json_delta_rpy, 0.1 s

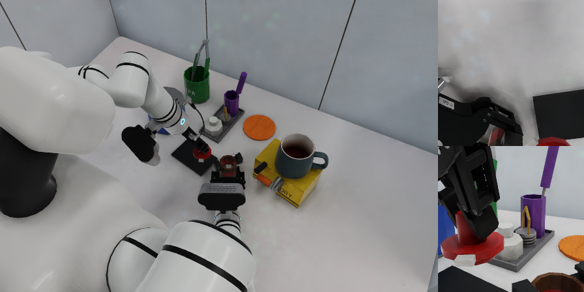R 392 -54 18, 83 45 -33, 48 -88 0, 47. L 371 11 109, 35 -18 -92, 33 94 -6, 20. Camera -61 -293 835, 51 30 -81, 51 -86 0

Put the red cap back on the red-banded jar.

{"right": {"grip": 0.01}, "left": {"position": {"x": 3.6, "y": -16.3, "z": 0.5}, "rotation": {"roll": -0.3, "pitch": 0.0, "yaw": -1.0}, "grip": 0.00}}
